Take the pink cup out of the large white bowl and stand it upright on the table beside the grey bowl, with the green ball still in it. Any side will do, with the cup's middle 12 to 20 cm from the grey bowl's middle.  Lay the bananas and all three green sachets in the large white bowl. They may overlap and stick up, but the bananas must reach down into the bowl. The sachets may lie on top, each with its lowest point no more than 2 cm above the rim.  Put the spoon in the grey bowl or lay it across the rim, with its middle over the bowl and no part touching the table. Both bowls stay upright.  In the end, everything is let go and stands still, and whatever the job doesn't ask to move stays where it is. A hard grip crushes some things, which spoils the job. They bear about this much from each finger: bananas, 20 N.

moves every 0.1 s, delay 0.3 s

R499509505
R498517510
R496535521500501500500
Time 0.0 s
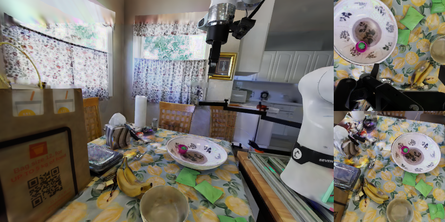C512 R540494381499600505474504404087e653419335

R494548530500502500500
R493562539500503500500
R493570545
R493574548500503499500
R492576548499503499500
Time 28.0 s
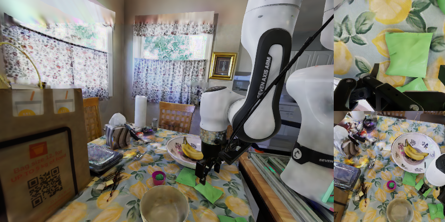C512 R548591362512599510423516438087e579424336

hold
R501498499
R501498499
R501498499
R501498499
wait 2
R501508499
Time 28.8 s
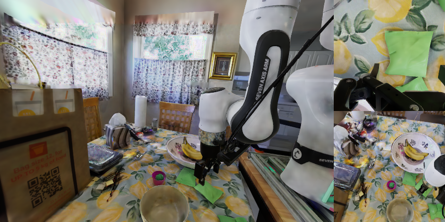C512 R547592363512599510423516438087e577425335

R502518498
R502527499
R503533502
R502533504
R500531504
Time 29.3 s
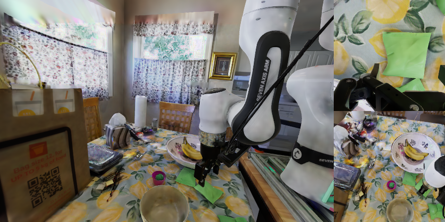C512 R547594361511599510423515437087e575427336

R499527503
R498523503
R498519502
R498514502
R499510502
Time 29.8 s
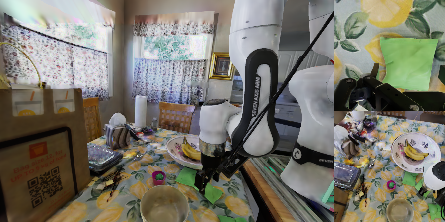C512 R548602362512599510423515438087e567433338

R500509503498501502500
R502508504497501504500
R503509505495501505500
R506509506494500506500
R506509505493498507500
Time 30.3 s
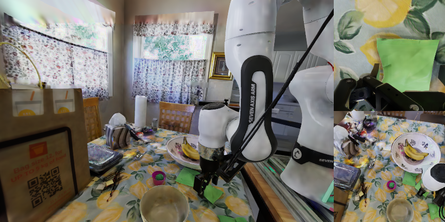C512 R547605361510599509423513438087e564436341

R505508504493498507500
R505507502494497505500
R504506501496497503500
R504505500498497501500
R503504499499497500500
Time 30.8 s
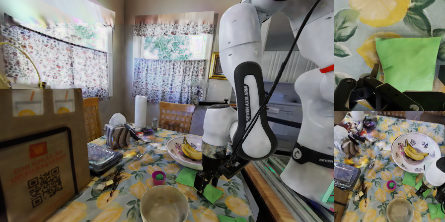C512 R547607363501600501421502439087e563438353

R503504498500497500500
R504504499500497499500
R504503500
R503503501
R502502502
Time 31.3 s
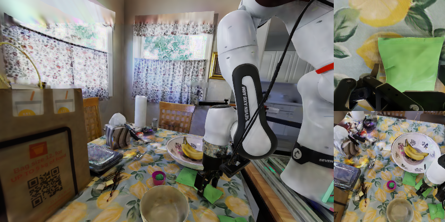C512 R548607362500600500421500438087e563439357

R501501502
hold
hold
hold
hold
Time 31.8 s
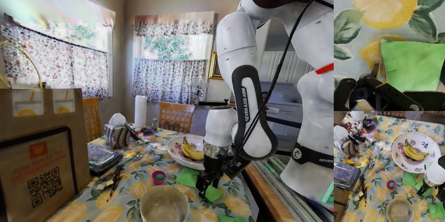C512 R549608362501600500422500437087e562439357

hold
hold
hold
hold
hold
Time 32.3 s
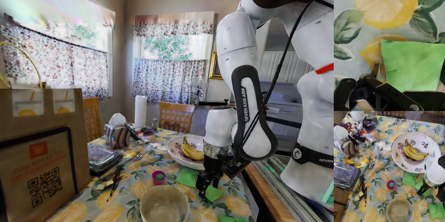C512 R549608363501600500422501437087e562439357

hold
hold
hold
R500500500500500500460
R500500500500500500460
R500500500500500500460
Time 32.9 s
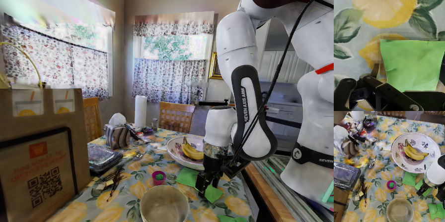C512 R548608363500600500422500437087e562439357

R500500500500500500460
R500500500500500500460
R500500500500500500460
hold
hold
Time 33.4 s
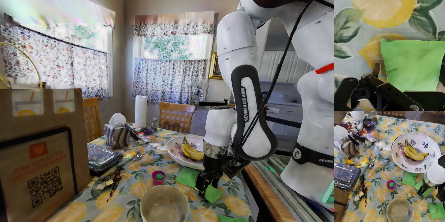C512 R548608363500600500422500437084e563438357

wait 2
R500491500
R500482500
R500463500499504499490
R502445500499508498490
R502429504496522496490
R502419507494535494490
R500427518492544493490
R499439529491548493490
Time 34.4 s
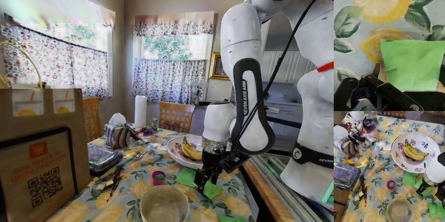C512 R547600364502600500418501442084e571432356

R497464536490550494490
R494484541489551494490
R491503542488551495490
R488515542487551496490
R486525544486550497490
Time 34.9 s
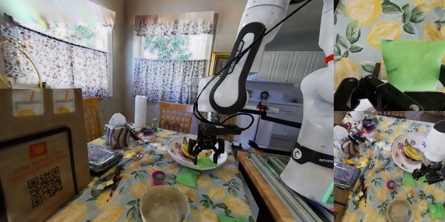C512 R544581375504599487400503496084e590419355

R484532546485550498490
R483535546486544498490
R481537545488539499490
R483533534491526499490
R485528524493515499490
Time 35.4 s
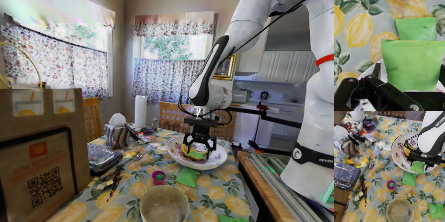C512 R540587392491596474416507554084e585425366

R489522511495508499490
R491518503496505499490
R493511499497504500490
R495505498497503500490
R497501500498503500490
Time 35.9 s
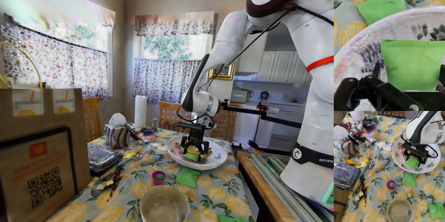C512 R537598402486595471428510569084e578434377

R498499501
R499499501
hold
hold
hold
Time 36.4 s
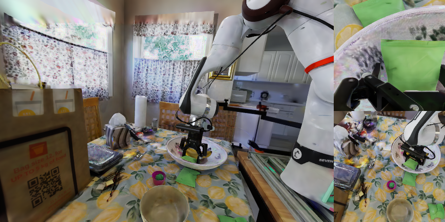C512 R536599402486594470429511569084e576436379

R499499498
R499499498
hold
hold
hold
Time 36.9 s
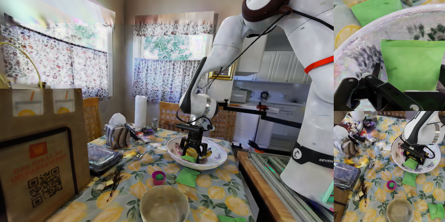C512 R536599402485594469430512571084e577436379

hold
R500500500500499500514
hold
hold
hold
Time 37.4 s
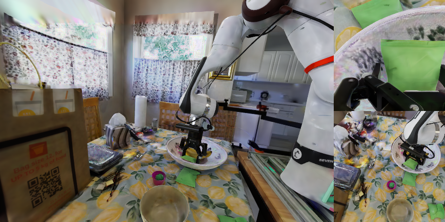C512 R536599402485594469430512571084e577436379

hold
hold
hold
hold
hold
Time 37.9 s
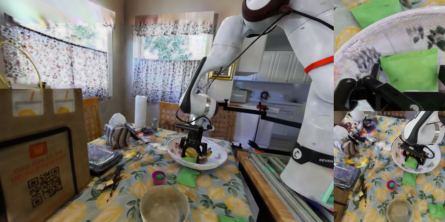C512 R535599402485594469430512571087e577436379

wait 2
R503490503
R504481506
R506465508
R507451508
R505447490502500499500
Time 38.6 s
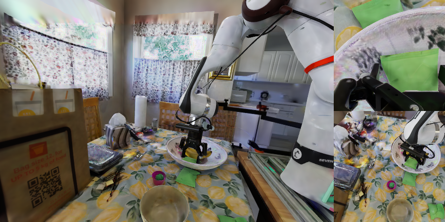C512 R536599402486594469429512569087e578434378

R505449470503498498500
R502463440507492497500
R500476419509488495500
R502490409514484494500
R505498408517482495500
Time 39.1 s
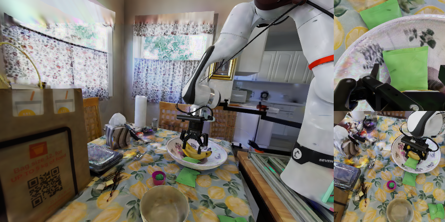C512 R536585400487594469427512567087e583427370

R513503411519480496500
R519504416520479497500
R529503421520479499500
R534503423520479501500
R541502427518480503500
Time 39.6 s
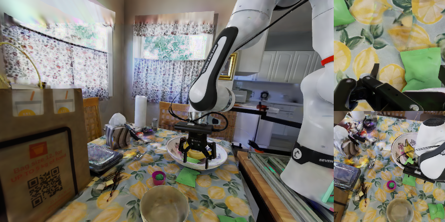C512 R536586364503599483412511547087e584422352

R545502429517481504500
R542503435514485504500e522499433
R539504440511487505500e524502435
R529508455508491505500e513507448
R519513473505494505500
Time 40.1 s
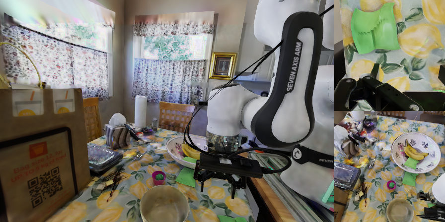C512 R549590337508600506403506524087e584422332

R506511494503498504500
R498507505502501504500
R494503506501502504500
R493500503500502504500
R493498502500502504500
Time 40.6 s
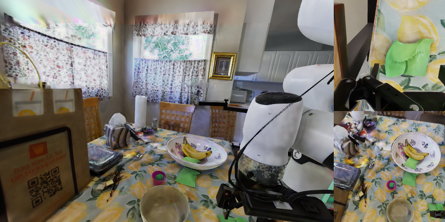C512 R559593324506599514401504514087e587424318

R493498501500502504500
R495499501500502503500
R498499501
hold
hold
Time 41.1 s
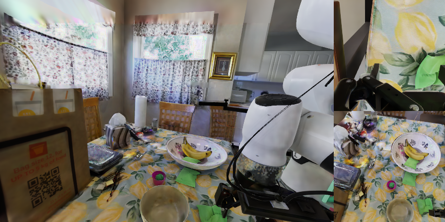C512 R557593325504599514401501516087e586424317

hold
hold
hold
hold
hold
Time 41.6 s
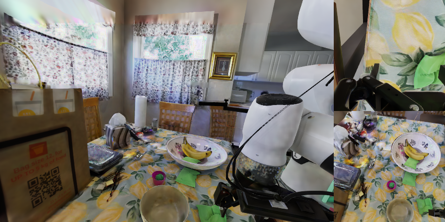C512 R557593325502599514401500516087e586425317

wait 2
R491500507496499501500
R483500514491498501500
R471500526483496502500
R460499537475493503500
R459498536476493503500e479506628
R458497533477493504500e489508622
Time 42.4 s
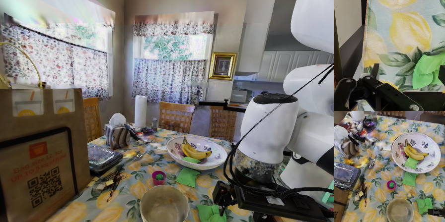C512 R555594327501600509401500517087e583425324

R463497525481494504500e495508599
R469498519486495504500e498508576
R477499512490495503500e500507554
R486501506494496502500
R493502498496496500500
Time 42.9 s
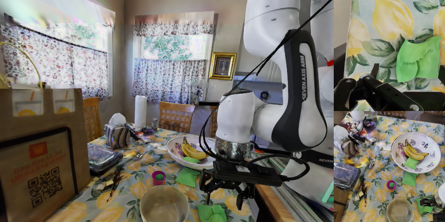C512 R546593336499600492401501514087e577425347

R496502493498496499500
R496501494498496499500
R497502498499496499500
R498502501499497499500
R500502503
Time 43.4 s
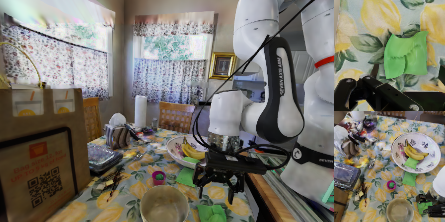C512 R543593337497599487401499513087e578426358

R501502502
hold
hold
hold
hold
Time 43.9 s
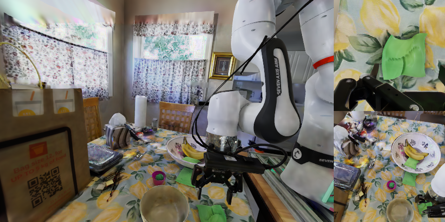C512 R543593337498599486401500511087e577427359

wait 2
R498508499500499500500
R497518499500498500500
R497525498
R496528496
R496527495
R496524497
R495521499
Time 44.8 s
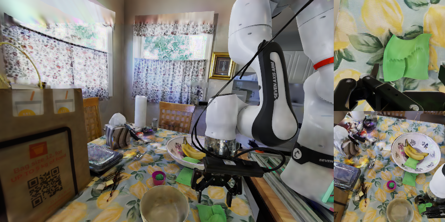C512 R543597337501599486400502508087e573430359

R495517500501501503500
R495515501501501503500
R495513501501501503500
R495512501501501503500
R496510502501502503500
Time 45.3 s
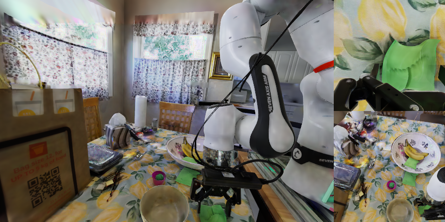C512 R543604335501599485400502507087e565437358

R496508502501502503500
R496505503501502503500
R496503503501501503500
R496502504501501503500
R497501504501501503500
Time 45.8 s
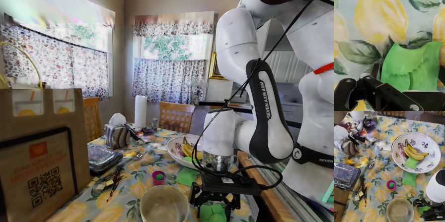C512 R543607334501599485400502507087e562440357

R498501502
hold
hold
hold
R502499501
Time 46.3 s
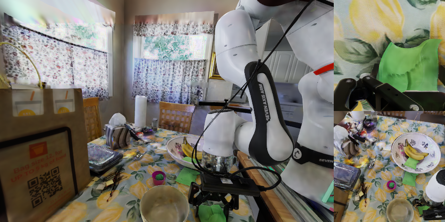C512 R542608335499599486400500508087e561441357

R502499501
hold
hold
hold
hold
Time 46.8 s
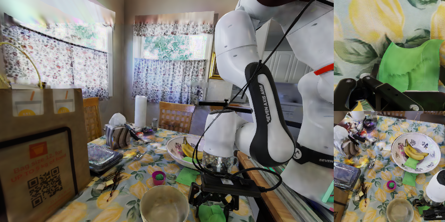C512 R542608335498599486400499508087e560441356

hold
R500499500500500500460
R500499500500500500460
R500499500500500500460
R502500500500500499460
R502500500500500499460
R501500500500500499460
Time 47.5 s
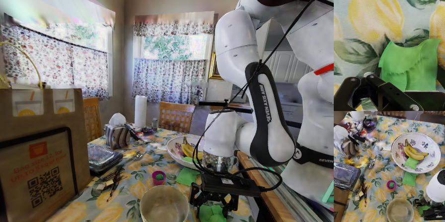C512 R542608335498599486400499508080e561441356

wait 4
R501491500
R501482500
R500465506500501499490
R498449512500502500490
R496442534501506501490
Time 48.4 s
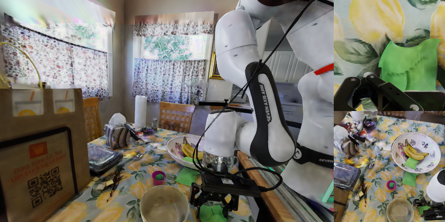C512 R542607335499599486400500508080e564438358

R496440554502509501490
R498449574503514501490
R499459584503516500490e571471524
R498470589502518500490
R496477588502519500490
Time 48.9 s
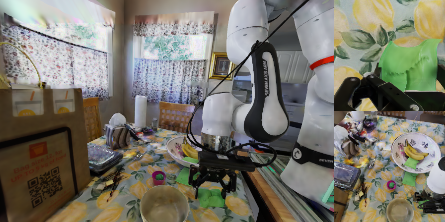C512 R540591345498599484401501517080e580427365

R492481584501519501490
R487482581500519501490
R484484581500519501490
R483486583500519501490e509504515
R483495578500517501490e501511522
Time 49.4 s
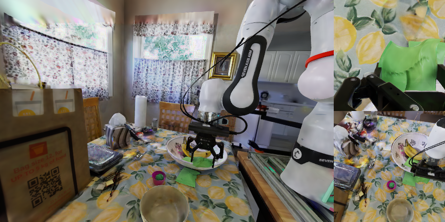C512 R542583379495599487409501541080e599422374

R483504574500514501490
R484521553499510501490
R484535535498508501490
R485540517498504501490
R485539508499503501490
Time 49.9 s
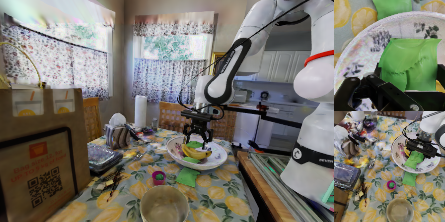C512 R540580408492599491420499560080e602424380

R484532505500503502490
R484526505501503502490
R485517506502502502490
R486510507502502502490
R487506507502502502490
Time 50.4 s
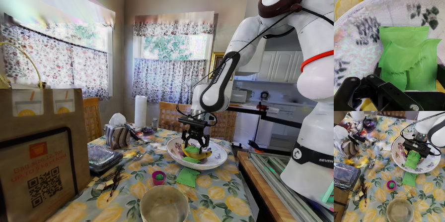C512 R540590411493599487421502561080e599430389

R488504507502502502490
R489504506502502502490
R489504505502502502490
R491504504502502502490
R493504502
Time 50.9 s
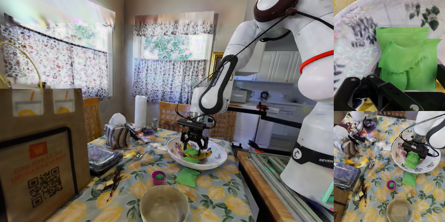C512 R539593411493599487421502561080e597433391

R496503501
R498501501
hold
hold
hold
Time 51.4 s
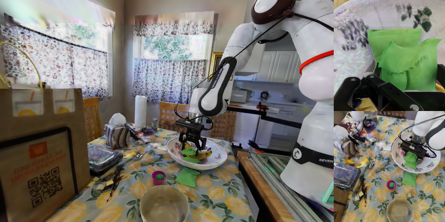C512 R536594412491599489422500563080e596434392

R501499500
R501499500
R501499500
R501499499
R501499500
R501499500
R501499499500500500514
R501499500500500500507
R501499500500500500507
R501499500
R501499500
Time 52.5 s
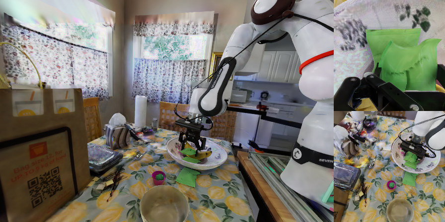C512 R536594412491599489422500563084e596434392

R501499499
R501499499
R501499499
R501499500
R501499499
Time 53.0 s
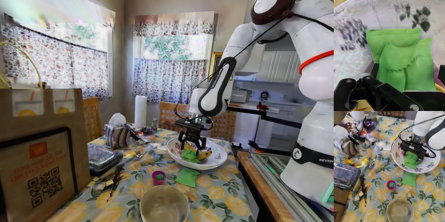C512 R536594412491599489422500563087e596434392

R501499499
R502488499
R502478500
R499472484
R498470469
R496478452504497493500
R496485451507496490500
R494490447512494487500
R494492456513495488500
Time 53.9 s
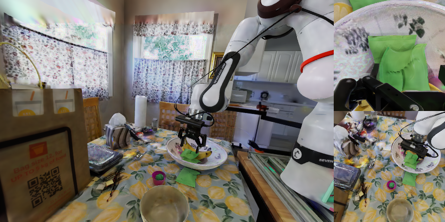C512 R534587407489599491422497562087e596429386

R494496456517493486500
R497498467517494487500
R494501459523492484500
R493508465522492485500
R491514470521493487500
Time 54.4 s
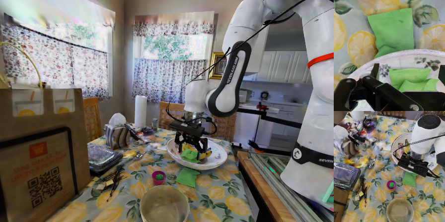C512 R531586387503600506416499554087e586425369

R493521489516495491500e462519473
R497528505512497493500e462523484
R499525514508498494500
R498519515505499495500
R496513512504500496500
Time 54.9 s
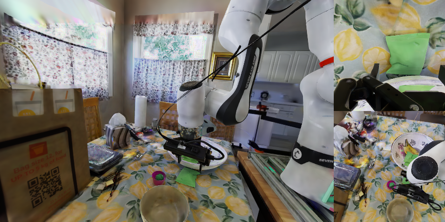C512 R530588374514595528411499546087e578426356

R495508509503500497500
R496506507503499497500
R497505506503499497500
R497505504502499498500
R498505503
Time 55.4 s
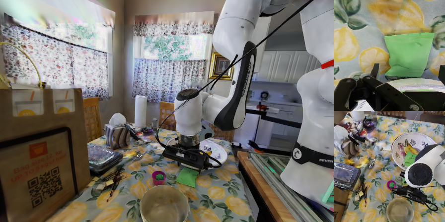C512 R530592376516594531411500546087e572429355

R499503502
hold
hold
hold
hold
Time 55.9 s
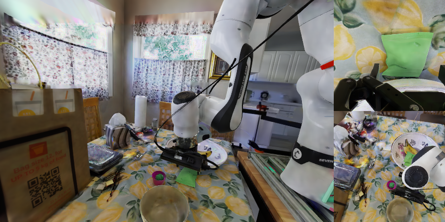C512 R529594377518593533411501545087e571431355

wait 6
R502507502
R503515506
R505523508
R504528507
R501530504e475522495
R498528502e475521491
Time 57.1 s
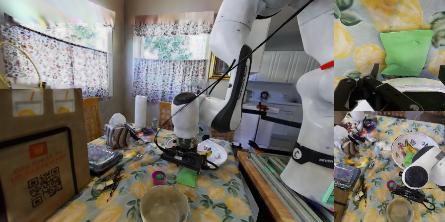C512 R530594379518592534411500545087e570431355

R497525501
R496522499
R496520499
R496519500
R497518501e484516489
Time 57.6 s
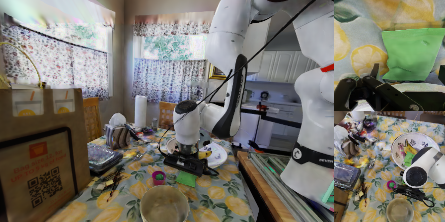C512 R533601382518592535411501545087e564436353

R497517500e485515487
R497514498
R496511497
R496509497
R496508499
